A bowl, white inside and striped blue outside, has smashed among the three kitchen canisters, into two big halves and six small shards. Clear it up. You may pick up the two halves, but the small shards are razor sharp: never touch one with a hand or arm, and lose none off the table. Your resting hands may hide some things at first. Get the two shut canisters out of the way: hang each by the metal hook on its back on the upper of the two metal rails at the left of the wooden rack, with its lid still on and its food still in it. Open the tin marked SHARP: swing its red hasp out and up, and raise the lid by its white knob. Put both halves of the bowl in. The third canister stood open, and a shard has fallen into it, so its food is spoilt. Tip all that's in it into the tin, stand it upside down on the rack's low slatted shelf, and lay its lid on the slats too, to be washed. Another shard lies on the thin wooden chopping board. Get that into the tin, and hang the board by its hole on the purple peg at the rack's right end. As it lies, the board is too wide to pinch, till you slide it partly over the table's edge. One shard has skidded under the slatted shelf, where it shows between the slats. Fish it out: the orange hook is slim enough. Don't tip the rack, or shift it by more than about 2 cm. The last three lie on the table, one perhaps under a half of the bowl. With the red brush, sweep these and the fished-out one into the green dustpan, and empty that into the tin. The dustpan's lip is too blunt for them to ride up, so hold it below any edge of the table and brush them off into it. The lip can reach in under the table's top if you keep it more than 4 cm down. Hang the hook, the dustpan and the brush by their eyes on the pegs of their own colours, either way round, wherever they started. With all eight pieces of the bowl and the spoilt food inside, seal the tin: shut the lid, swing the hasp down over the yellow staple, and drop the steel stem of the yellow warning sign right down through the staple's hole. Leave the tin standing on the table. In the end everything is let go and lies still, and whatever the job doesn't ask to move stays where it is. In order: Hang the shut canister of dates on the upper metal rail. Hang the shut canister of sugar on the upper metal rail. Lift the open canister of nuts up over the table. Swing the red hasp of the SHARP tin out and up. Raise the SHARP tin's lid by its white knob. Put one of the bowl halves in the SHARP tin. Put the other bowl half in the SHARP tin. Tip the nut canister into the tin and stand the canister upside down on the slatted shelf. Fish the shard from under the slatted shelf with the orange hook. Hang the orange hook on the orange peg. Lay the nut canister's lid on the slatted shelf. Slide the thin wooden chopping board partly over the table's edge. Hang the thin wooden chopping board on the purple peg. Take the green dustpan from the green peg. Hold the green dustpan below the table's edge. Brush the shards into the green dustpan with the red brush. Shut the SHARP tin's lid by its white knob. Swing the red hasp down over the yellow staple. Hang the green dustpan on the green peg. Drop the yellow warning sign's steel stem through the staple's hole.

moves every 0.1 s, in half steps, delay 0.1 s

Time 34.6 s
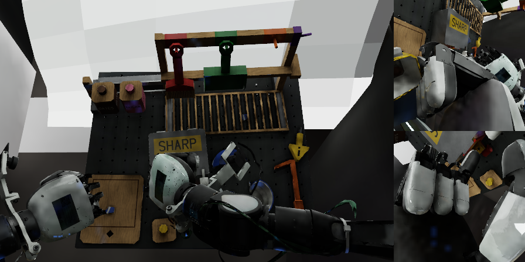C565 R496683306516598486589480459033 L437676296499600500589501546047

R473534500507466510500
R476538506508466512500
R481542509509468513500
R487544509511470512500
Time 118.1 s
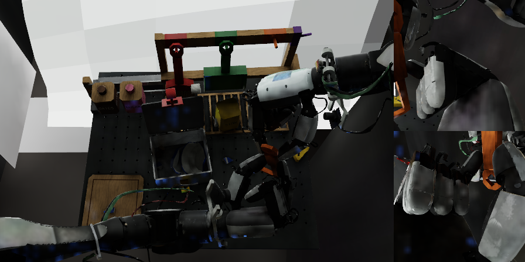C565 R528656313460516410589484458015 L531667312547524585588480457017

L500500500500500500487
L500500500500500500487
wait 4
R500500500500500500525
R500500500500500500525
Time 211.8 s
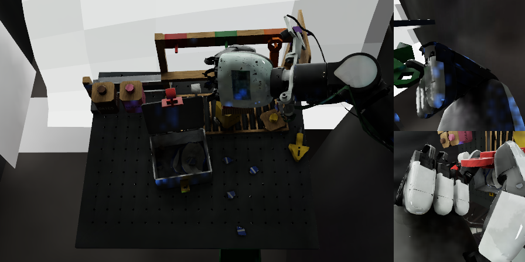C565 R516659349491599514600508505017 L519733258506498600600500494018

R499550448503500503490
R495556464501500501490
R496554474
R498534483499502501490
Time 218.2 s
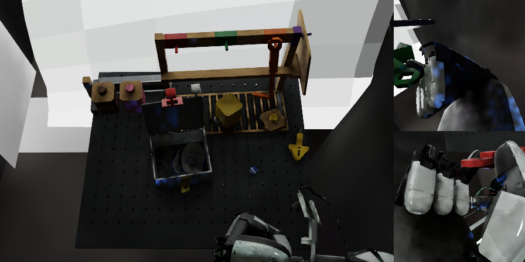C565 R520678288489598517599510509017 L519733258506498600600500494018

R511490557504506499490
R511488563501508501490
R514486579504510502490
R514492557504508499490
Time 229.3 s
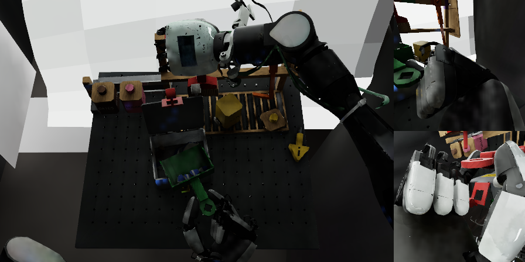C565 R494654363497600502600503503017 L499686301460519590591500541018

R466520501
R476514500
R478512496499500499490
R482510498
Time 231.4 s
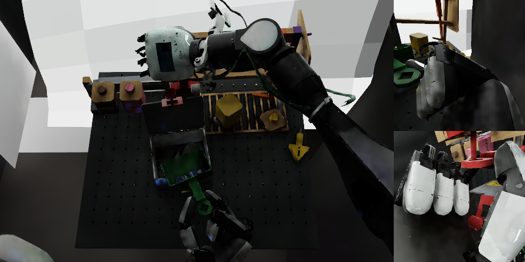C565 R486662366498600502600502502017 L498687301465534587593499537018

R497504511 L494484508479500492490
R497504511 L492482509479500492490
R497506511 L492482509479500492490
R498508507 L491482511481500490490
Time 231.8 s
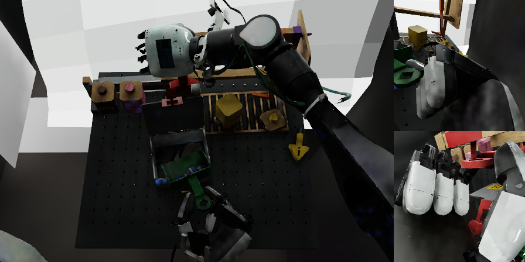C565 R486663368498600502600502503017 L498685303468549581593499537018

R497508503497502500490 L491482511481500490490
R499506501 L489480512481500493490
L491478514481500493490
L489478515481498490490
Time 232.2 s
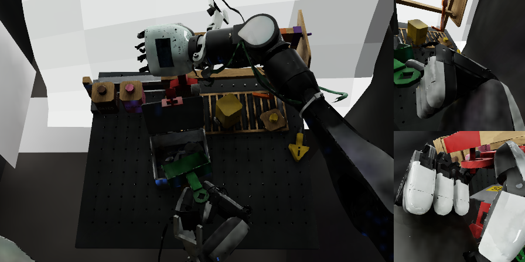C565 R486664369498600501600502502017 L497682305472563573593499537018

L488480516481498490490
L489482515482500492490
L488484513483500493490
L489486512488500495490
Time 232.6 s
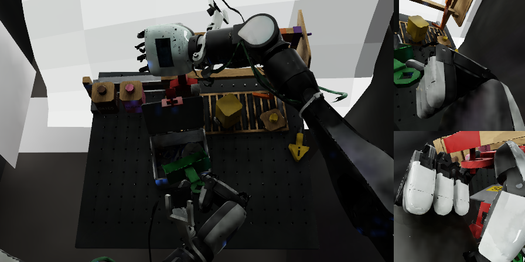C565 R486664369498600501600502502017 L496679307476573564593498537018

L491486511488498495490
L491488511488498495490
L492486509486500494490
L493492507492500497490
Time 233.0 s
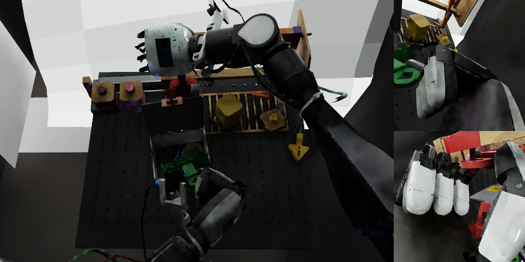C565 R486664369498600501600502502017 L495676309479580557593497538018

L494496505
hold
hold
hold
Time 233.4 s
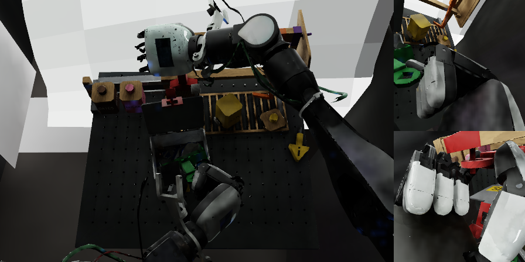C565 R486664369498600501600502502017 L494676309480580556593497538018

hold
hold
R500500500501500499523 L483476496501506510490
R499500499501500499523 L471452494503512519490
R503480476500498500516 L453462502505516520490
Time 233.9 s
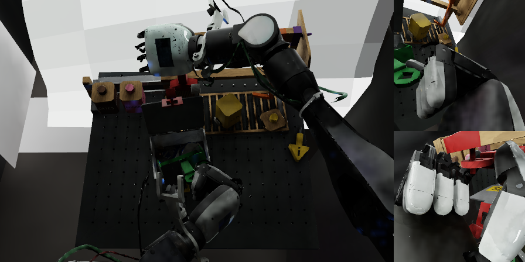C565 R486664369498600501600502502024 L492672309476578558594504533018

R504460453500496500510 L443486508506518522490
R505462461501496501507 L451502509503510516490
R527470468501488504506 L449498508505512514490
R550474463497478505505 L447490507510522520490
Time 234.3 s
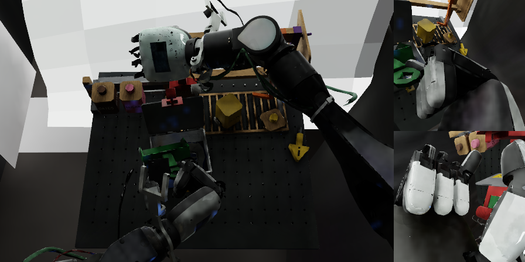C565 R485657361497600501600503507029 L484669310475571565597514522018

R550484474496484504505 L456492505506516516490
R548488479494484508505 L449484506507516510490
R547488474494476514500 L450470504514526509490
R533502468486474518500 L446458505521530511490
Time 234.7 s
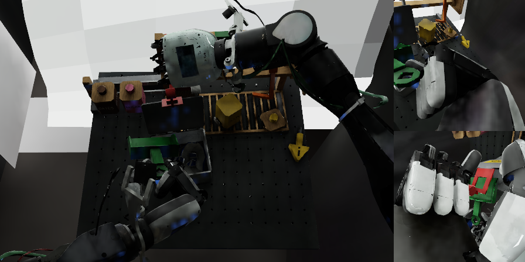C565 R493654354491600496597510523030 L478665310482564575597523505018

R518516476481480517500 L441452509522526510490
R513518491487492509500 L440458511516526509490
R507512499 L444468510515526514490
R496502498 L457480509511516512490
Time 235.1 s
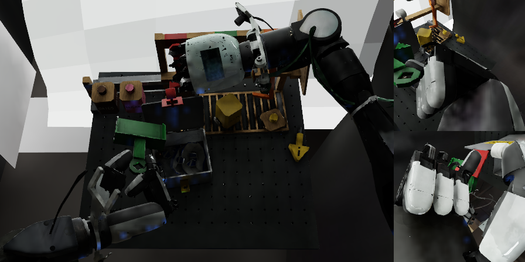C565 R497657352484598486594519528030 L469657311494552585594531488018

R495498497 L464494508504510510490
R497500497 L470500505501508510490
L473502503500506508490
L477502504501504507490
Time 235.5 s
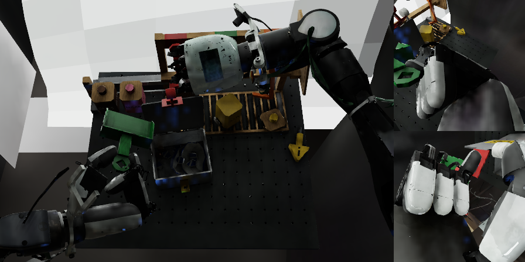C565 R497656352484598486594519528030 L463657312496550587591537482018

L480502505501504507490
L481502503500504506490
L481502503500504506490
L481504503500504506490
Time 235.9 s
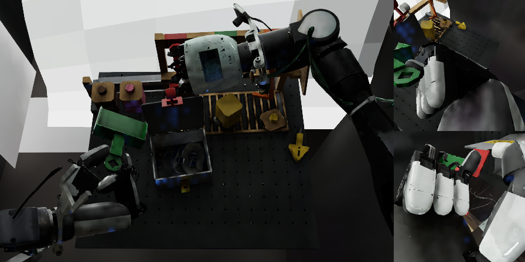C565 R496656352484598486594519528030 L460657312497549587588542479018

L487502504
L493500504
L497500503
hold
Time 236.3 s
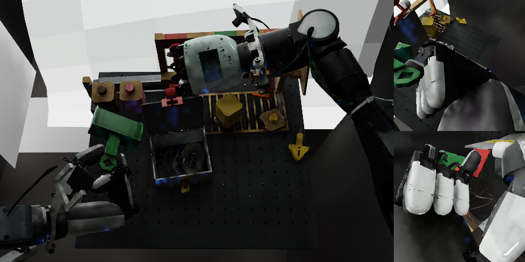C565 R496656352484598486594519529030 L459657312497549587588543478018

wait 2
R496514498
R493524495500498500500
R495528494
R497526497
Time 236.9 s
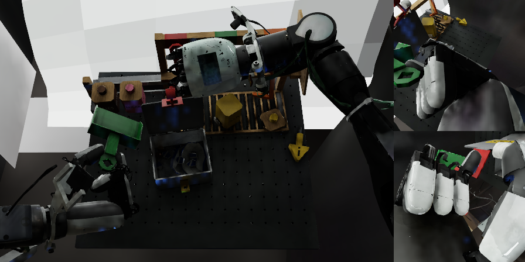C565 R496659351484598487593520530030 L458657313497549587588543479018

R496518498
R495516497
R495516497
R496516496
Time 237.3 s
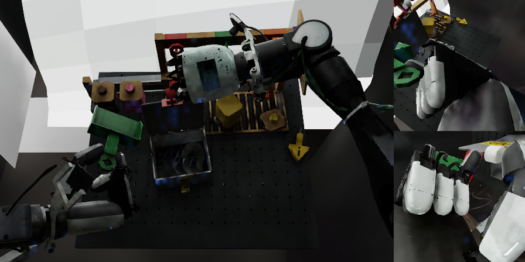C565 R495662351484598487593520530030 L458657313497549587588543479018

R499516499
R499510499
R499506499
hold
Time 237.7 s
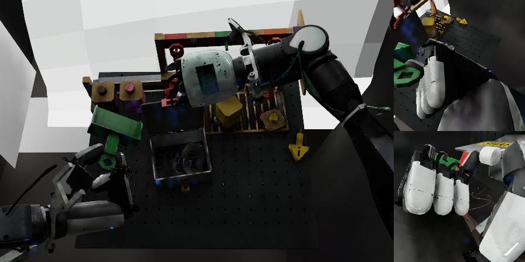C565 R495664350484598486593520530030 L458657313497549587588543479018

hold
R499500501500498500468
R499500501500498500468
R497500500500500500482
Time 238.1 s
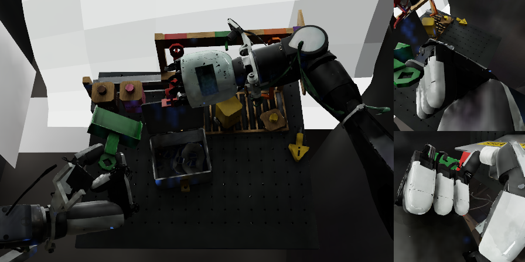C565 R494664350484598486593520531017 L458657313497549587588543479018

R500500500500500500487
R501500501500500500487
R501500501500500500487
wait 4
R502498482510502505490
R506496462521504508490
R512498438525506510490
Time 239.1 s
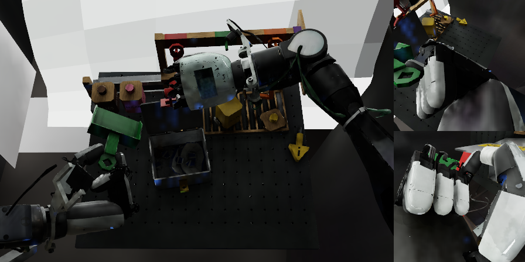C565 R494664349482598496593518531017 L458657313497549587588543479018

R517500429523506511490
R517508426523506511490
R520516429523508511490
R519522432522508510490
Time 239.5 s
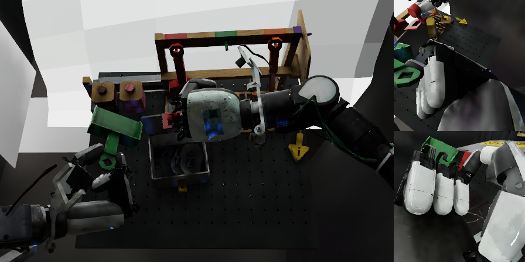C565 R496664338474595520593519531017 L458657313497549587588543479018

R518528433521508508490
R515534441518506508490
R513536445514506506490
R511538452514506506490
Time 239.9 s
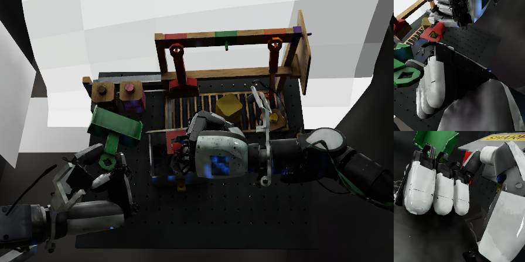C565 R498668328469587539593519532017 L458657313497549587588543479018

R510540454514506506490
R509544459511506506490
R508546461511504506490
R506550465514504506490
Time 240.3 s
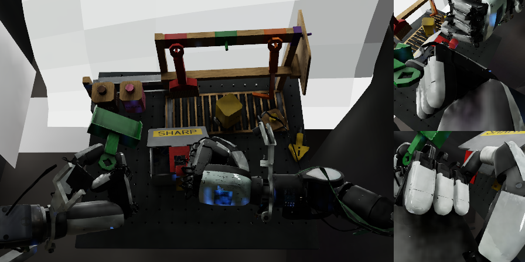C565 R500674321466578553593519532017 L458657313497549587588543479018

R502554466515506508490
R502560469516506509490
R500560473515504508490
R501546483507504505490
